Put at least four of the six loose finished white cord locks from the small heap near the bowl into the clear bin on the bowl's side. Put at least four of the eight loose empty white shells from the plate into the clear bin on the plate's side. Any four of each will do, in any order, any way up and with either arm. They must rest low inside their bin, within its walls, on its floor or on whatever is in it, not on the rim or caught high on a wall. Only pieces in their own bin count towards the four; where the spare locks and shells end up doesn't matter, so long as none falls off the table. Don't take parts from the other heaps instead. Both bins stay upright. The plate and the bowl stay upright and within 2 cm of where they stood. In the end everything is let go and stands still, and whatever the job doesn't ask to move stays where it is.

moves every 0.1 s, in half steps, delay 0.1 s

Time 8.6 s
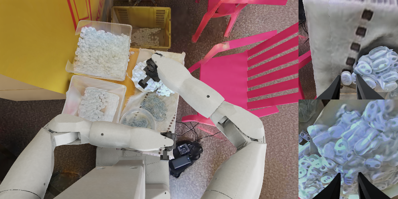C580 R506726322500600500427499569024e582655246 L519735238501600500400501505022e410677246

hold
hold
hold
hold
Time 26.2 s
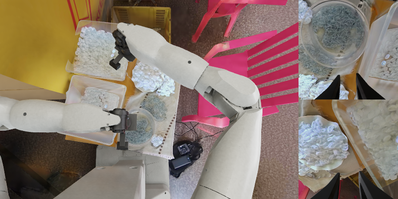C580 R480695333499600501423498564027e569629270 L478689255501600500400501496022e370641264

R650556389498518498500e645512398 L662558393500462500500e688556540
R646568389498518498500e633516394 L664582394500460500500e689568520
R642578392498516498500e622518390 L666606390498460500500e687584498
R614598411498514500500e588530406 L649638397498462500500e662602469
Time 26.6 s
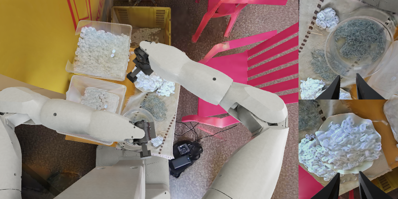C580 R500703319499600502429498570027e587631257 L496697245500600501402500480022e390648267

R588612433496512499500e556538425 L633664408498466498500e637618442
R546598458494508497500 L592666429498472500500e589616427
R511572484 L552652449498480500500e543606418
R488532500 L520604471498488502500e512576433
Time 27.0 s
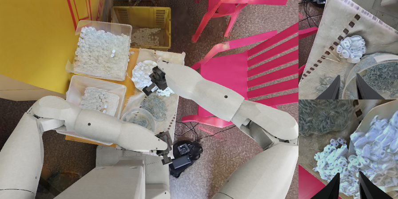C580 R513721309501600500433501575027e596636247 L511718235501600501406501466022e406661262

R491516504 L503564486498494502500
R500512500 L499528494
R502512500 L501510506
R500512498 L501510504e493526472
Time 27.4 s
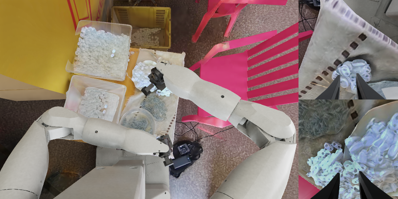C580 R511723310500600501433499575027e594638247 L512730231500600499407500462022e407671253

R498512498e495516493 L500512502e494530466
R498510498e497514493 L498512491
R497510493 L493512482
R499506494 L499502496
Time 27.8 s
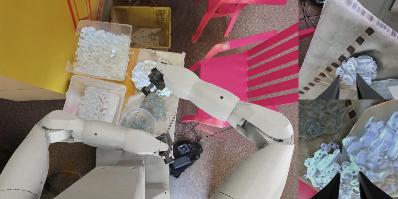C580 R511725311499600502433498575027e594640247 L513731233501600501407501462022e406674250

R498502498
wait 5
R500506498 L500506500
R503512496 L503512496
R503516496 L503514496
R501518496 L503514496e500520478
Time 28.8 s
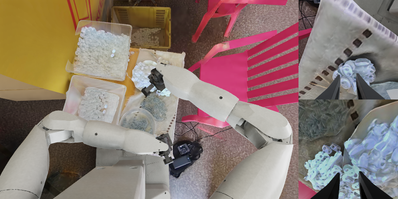C580 R511726310500600501433499575027e593640247 L512732233500600501408500462022e406674249

R500514500 L503512496e497522473
R498510502 L501514492
R498506502 L499510494
R498506502 L498508500
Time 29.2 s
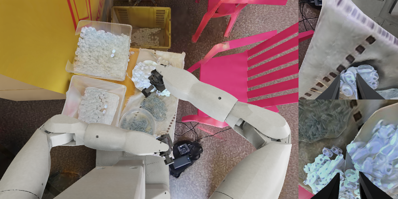C580 R512728309500600500433500575027e593641246 L514734232501600500408501462022e406677246

R498504500 L498504502
Le498506491
Le498506491
hold
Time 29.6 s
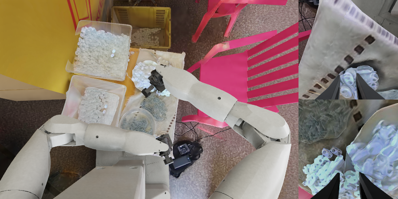C580 R512729309500600500433500575027e593641246 L513735232501600500407501462022e406677245

hold
hold
hold
R500500500500502500474 L500500500500500500478
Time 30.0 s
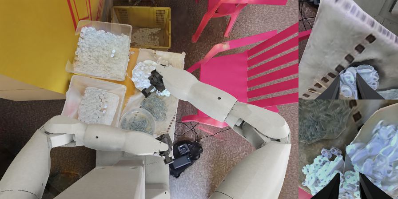C580 R511729310500600501433500575027e593641246 L513735232501600500408501462022e406678245

R500500500500502500474 L500500498500500500478
R500500500500502500486 L500500498500500500487
R500500500500500500486 L500500500500500500487
R500500500500500500486 L500500500500500500487
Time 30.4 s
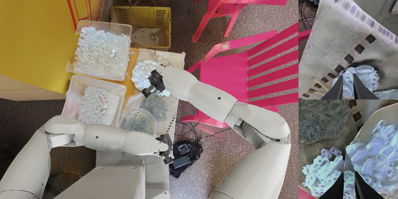C580 R511729310500600501434500575015e593641246 L513735232501600500408501462014e406678245

L500500500
hold
R500494500 L500490500
R500488500 L500482500
R502470502 L499456508
R500454502 L497432516
R490420512500496500490 L483396538
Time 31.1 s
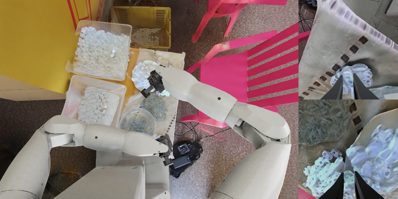C580 R510727308500600500433500574015e593640247 L512731231499600499407499463014e405677246

R484394521502494500490 L468374551
R459384537504488501490 L442374561
R441388544502484500490 L425386566502502498490e427404574
R419410554502482500490e442486561 L400408567e399394565
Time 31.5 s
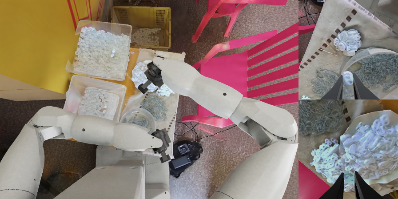C580 R506709312500600500429500571015e592635251 L506708240501600499407501462014e399667255

R398424559502480502490e422490569 L380412576e378388553
R389446561502480502490 L360422588504502501490e353390526
R390462559500478500490 L351436593e341394501
R387474565500478500490 L339458589e330398475
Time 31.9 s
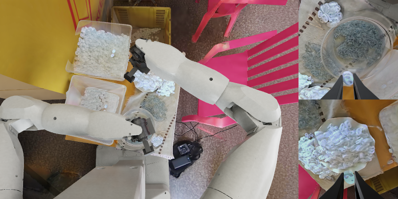C580 R489696324499600501421498561015e578633263 L488695251501600500407501464014e380652262

R382482566500480500490 L325472590502502502490e320400451
R380496566500482498490e373484562 L310496591e314408425
R376506567498482498490e364484556 L297514597e314414403
R373516570500484500490e353488548 L291546596e322430384
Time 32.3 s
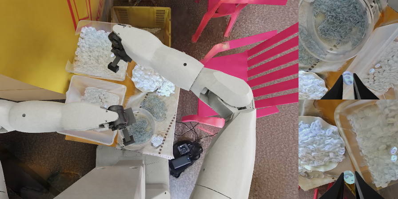C580 R470695335500600500414500551015e559632274 L468692261500600500406500466014e360641258

R366524575502486500490e339496538 L285574595e335448368
R367544573500490500490e326506527 L295614585e362474367
R365564573500492500490e308516514 L307648577e388498370
R381584562e315528499 L340676554e425526389
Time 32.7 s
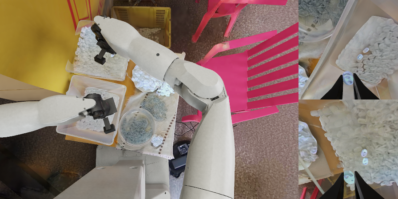C580 R452699347499600501411499546015e537631280 L448700274502600502405502467014e343636246

R397602552e320536485 L379684527495496503490e463546414
R423604531e354540477 L433648502493498503490e493550448
R449598513e389538476 L484600489
R470564499e434526482 L508546489
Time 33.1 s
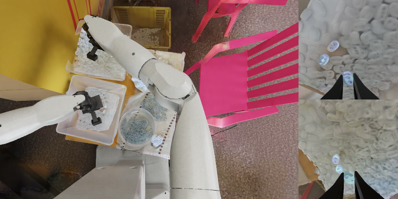C580 R440711355499600502410498544015e517635279 L427730279499600500406499465014e336642232

R487526492 L511506504
L506492511
R506490511 L505494507
R506492509 L503498505
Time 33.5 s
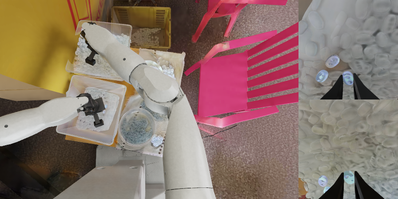C580 R436718353499600500410499543015e509639277 L428733278500600499406499466014e337645232

R505496505 L503498505
R504498503 L501498504
hold
hold
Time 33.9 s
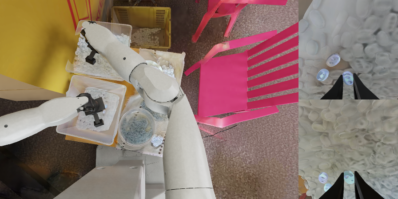C580 R436718354499600501410499544015e509638277 L429733278500600499406499466014e337644232

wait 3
R500500500500500500514 L500498500500500500514
R500500500500500500510 L500500500500500500510
R498500500500500500509 L500500500500500500508
hold
